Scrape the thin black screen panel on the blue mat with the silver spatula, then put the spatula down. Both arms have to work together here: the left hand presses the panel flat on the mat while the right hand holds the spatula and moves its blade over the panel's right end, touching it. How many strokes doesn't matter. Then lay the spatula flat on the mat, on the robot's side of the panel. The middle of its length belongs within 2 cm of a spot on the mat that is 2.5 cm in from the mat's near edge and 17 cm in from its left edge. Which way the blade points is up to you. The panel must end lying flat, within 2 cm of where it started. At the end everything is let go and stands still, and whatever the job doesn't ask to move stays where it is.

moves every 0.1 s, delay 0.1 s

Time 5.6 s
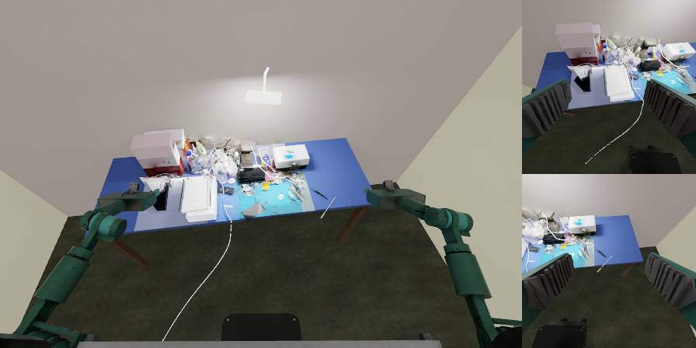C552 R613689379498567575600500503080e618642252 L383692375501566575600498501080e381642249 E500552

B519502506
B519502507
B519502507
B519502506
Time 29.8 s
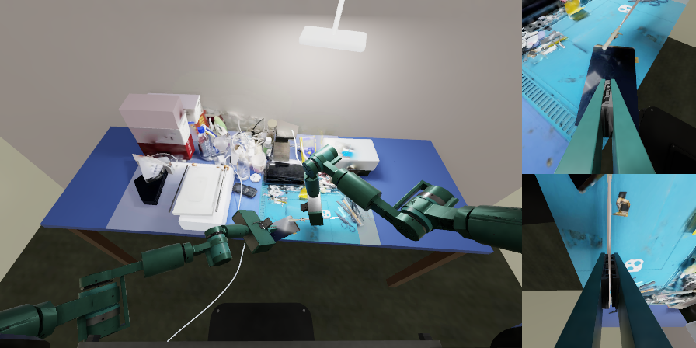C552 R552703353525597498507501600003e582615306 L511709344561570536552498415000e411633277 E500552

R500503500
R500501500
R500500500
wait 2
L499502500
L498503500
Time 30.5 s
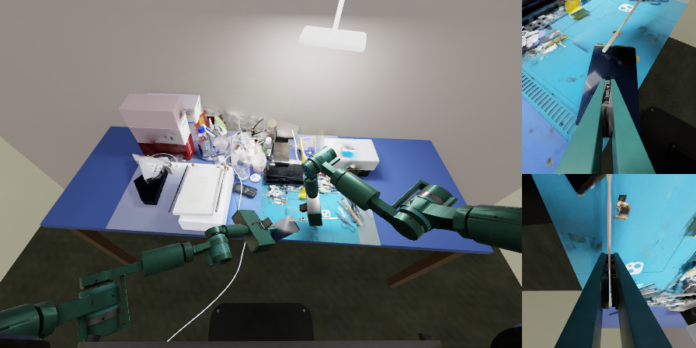C552 R552703353525597498507501600003e581615306 L511709344561570536552498415000e411633277 E500552

L498504501
L498504501
L498503501
L498503501
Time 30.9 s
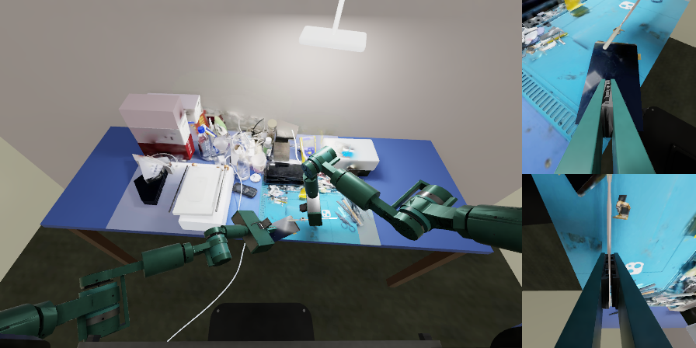C552 R552703353525597498507501600003e581615306 L511710344561570536552498415000e411633277 E500552

L497504501
L498502500
hold
L499502500
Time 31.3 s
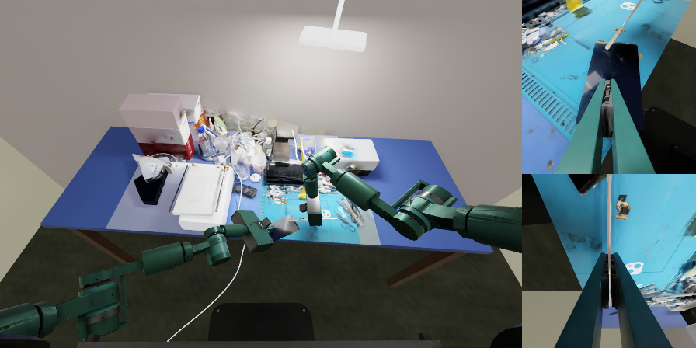C552 R552703353525597498507501600003e581615306 L510710345562570537552498415000e411633277 E500552

L499502501
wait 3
L499502500
hold
hold
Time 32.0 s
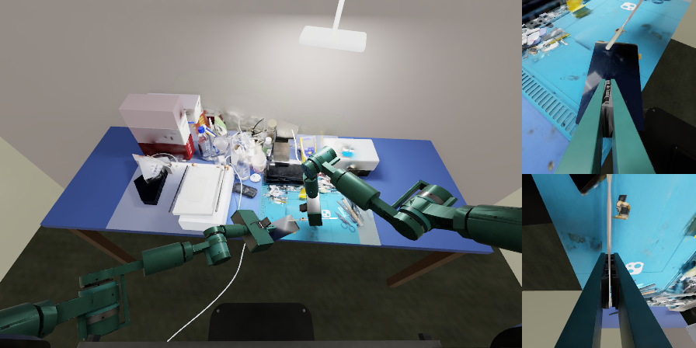C552 R552703353525597498507501600003e581615306 L510710345562569537552498415000e411633277 E500552

hold
R500503501
R500505502
R501505501501500499498
R501504501
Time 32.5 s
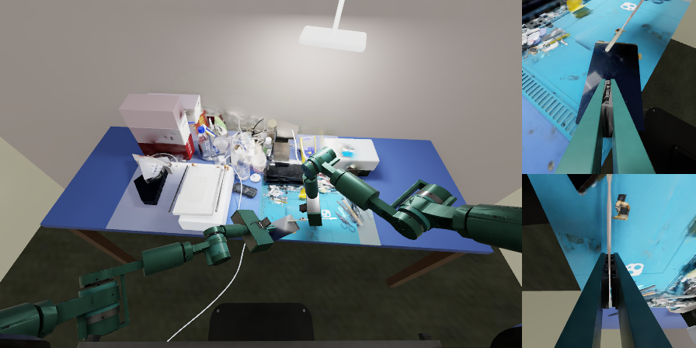C552 R552705354525597498506500600003e580615306 L510710345562569537552498415000e411633277 E500552

R502503498
R504502495
R506503492
R508503489
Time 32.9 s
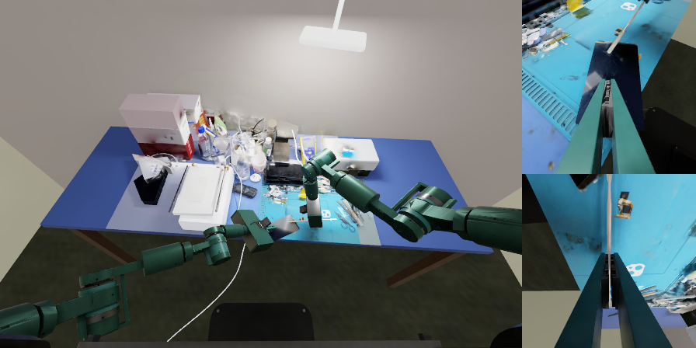C552 R553705352525597499506500600003e581616305 L510710345562569537552498415000e411633277 E500552

R509503488
R510504488
R507503491
R505502492
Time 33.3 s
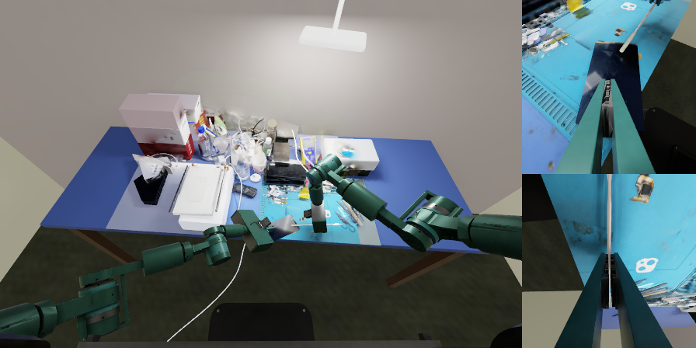C552 R556706348525597499507499600003e586621302 L510710345562569537552498415000e411633277 E500552

R501502499
R499502504
R496501509
R494501512
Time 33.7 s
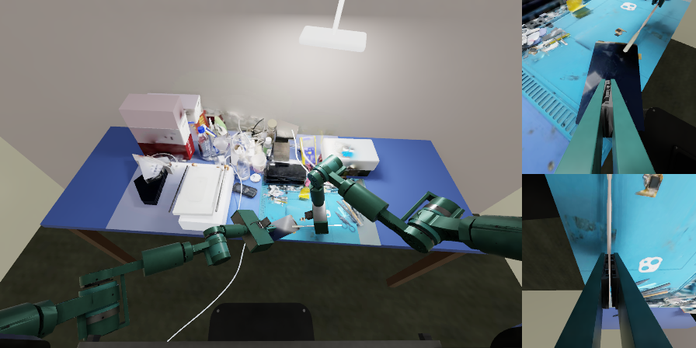C552 R557707348526597498506500600003e587620302 L510710345562569537552498415000e411633277 E500552

R493501513
R493501512
R495500510
R496500507
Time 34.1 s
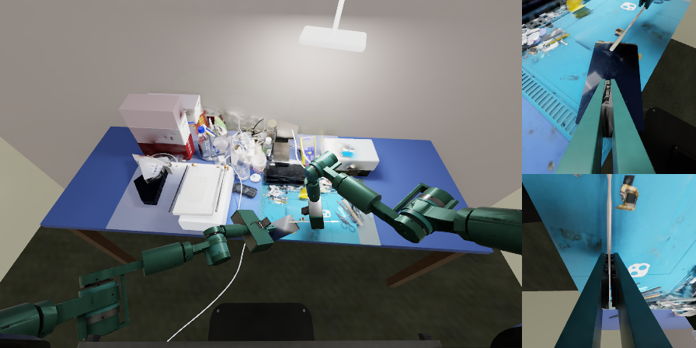C552 R554708353526597498507500600003e582616305 L510710345562569537552499415000e411633277 E500552

R500501501
R503501497
R506502492
R509503489
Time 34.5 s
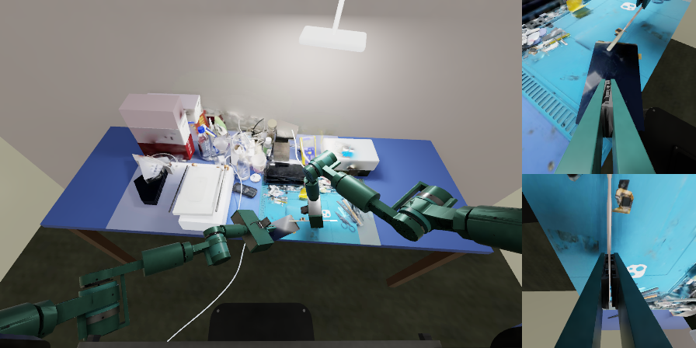C552 R555708353526597499506500600003e582616305 L510710345562569537552499415000e411633277 E500552

R510504488
R510503489
R508502491
R506502493
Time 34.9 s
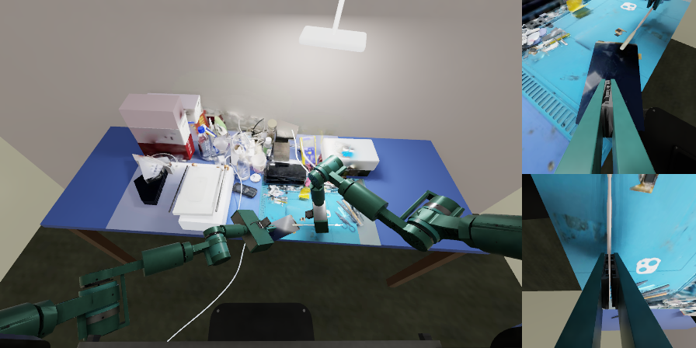C552 R558708349526597499506500600003e587621302 L510710345562569537552499415000e411633277 E500552

R503502496 L499502500
R501501499
L500501500
hold
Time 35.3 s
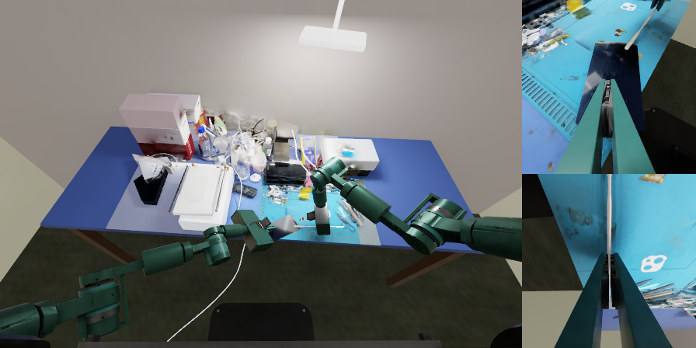C552 R559709348525597499506499600003e589622301 L510710345562569537552499415000e411633277 E500552

R499497499 L502496499
R498494499500498501498 L504492498
R492490499499492503498 L499482494
R487487497499488504498 L494472492
R482490495499487504498 L484472492500500501540
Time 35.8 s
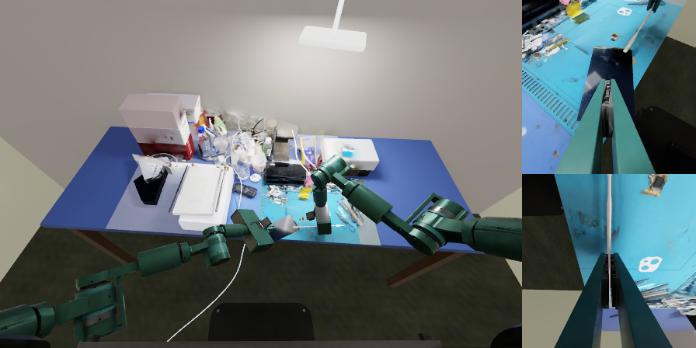C552 R556704347522598500496500600003e591623301 L509703342561570536552499415000e406634276 E500552

R479494495499486505498 L477474491500500501540
R477498495499485505498 L473477491500500500540
R477503494499485505498 L471479491500500500540
R478507495499486505498 L472481491500500500540
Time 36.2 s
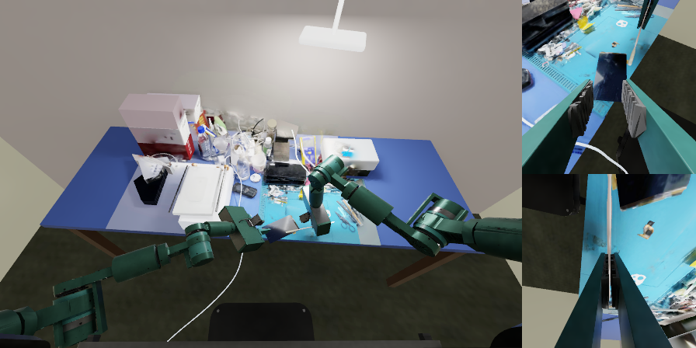C552 R548703345516599503476501597003e591623300 L500693339561571536552499414036e396637274 E500552

R482511495499487505498 L474482491500500500538
R487513497500493503498 L478485491500500500527
R492514498 L481488492500500500516
R495511498 L485491494
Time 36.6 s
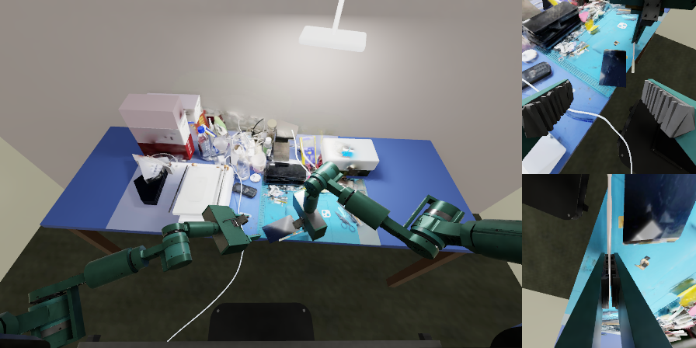C552 R541708343509599503462500593003e590624299 L490686335561571536552499414078e385637271 E500552

R498509499 L488493495
R499507500 L493495496
R499504500 L496497498
L498498500
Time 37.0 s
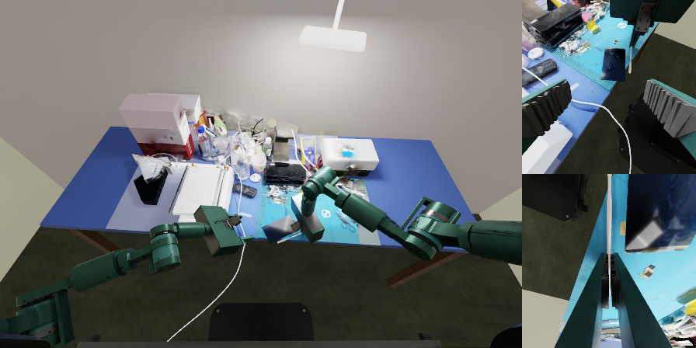C552 R540711342509599504462500593003e588624298 L485683333561571536552499414080e380637269 E500552

hold
hold
hold
R500500500500499500514
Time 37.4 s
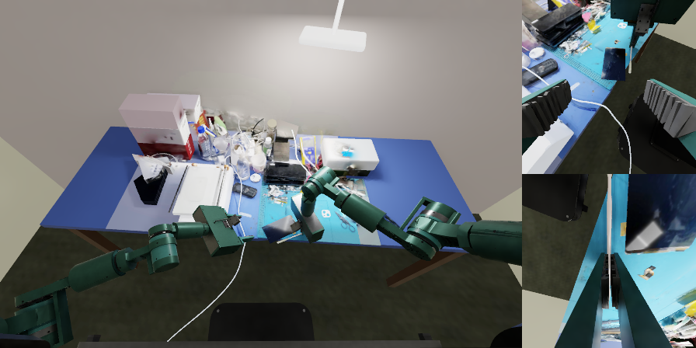C552 R540711342509599504462500593003e588624298 L485683333561571536552499414080e380637269 E500552

R500501500500499500514
R500501500500500500507
hold
hold
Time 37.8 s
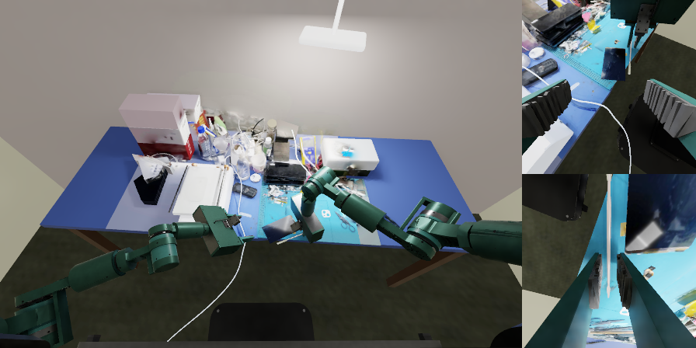C552 R540711342509599504462500592016e588624298 L485683333561571536552499414080e380637269 E500552

hold
R500496500
R500492500
R502483499500502502500
R504475498500504503500
R509471496499512510540
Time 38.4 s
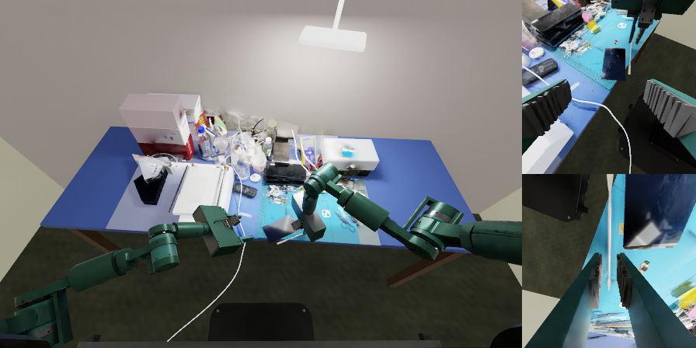C552 R540706342508600504463500593016e591625298 L485683333561571536552499414080e380637269 E500552

R512467494498520517540
R519469492497523518540
R520471491498522518540
R520475491498519516531
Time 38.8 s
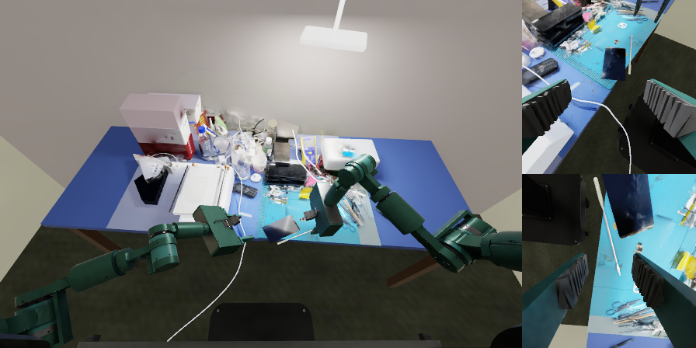C552 R545691340484599502493497600054e607630292 L485683333561571536552499414080e380637269 E500552

R519480491498517514520
R513487494499512509508
R508494496499506505500
R504498498500503502500
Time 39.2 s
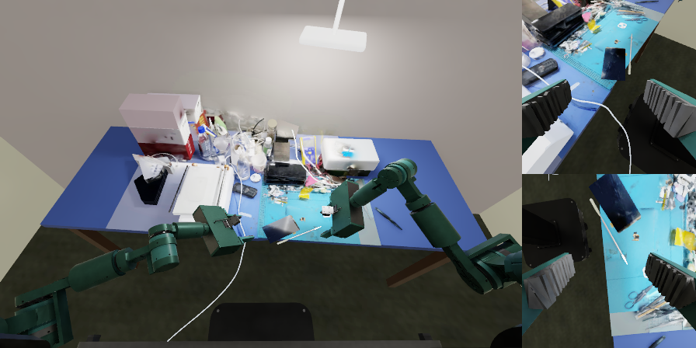C552 R552683337468594505515500599080e619633283 L485683333561571536552499414080e380637269 E500552

hold
hold
hold
hold
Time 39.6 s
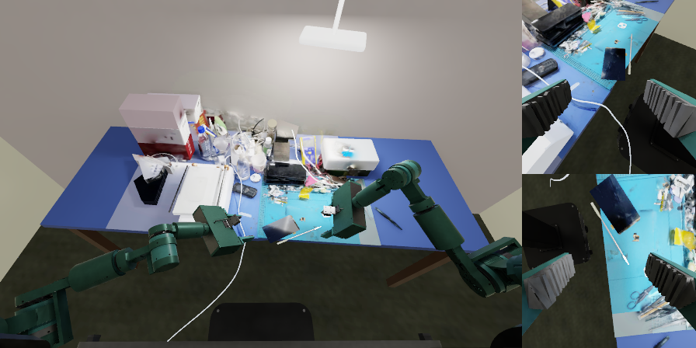C552 R552683336466594506516500599080e620634282 L485683333561571536552499414080e380637269 E500552

hold
hold
hold
hold
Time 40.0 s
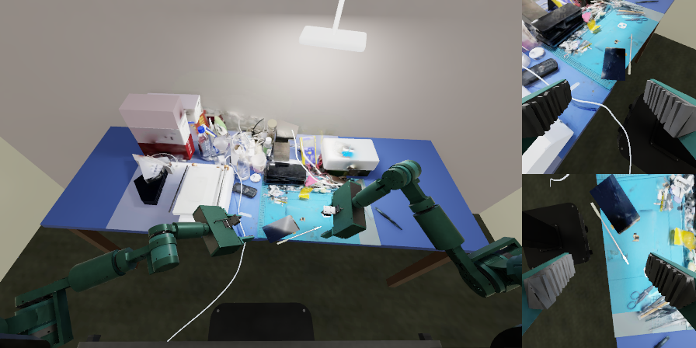C552 R552683336466594506517500599080e620634282 L485683333561571536552499414080e380637269 E500552

hold
hold
hold
hold
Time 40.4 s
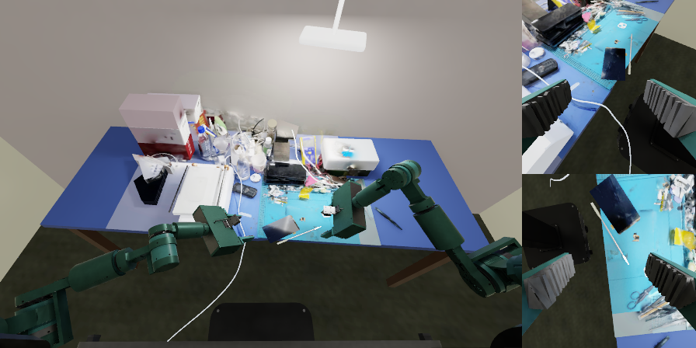C552 R552683336466594506517500599080e620634282 L485683333561571536552499414080e380637269 E500552

hold
hold
hold
hold
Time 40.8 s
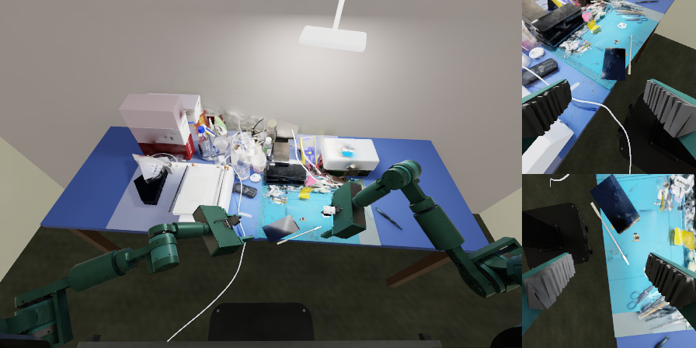C552 R552683336466594506517500599080e620634282 L485683333561571536552499414080e380637269 E500552

done
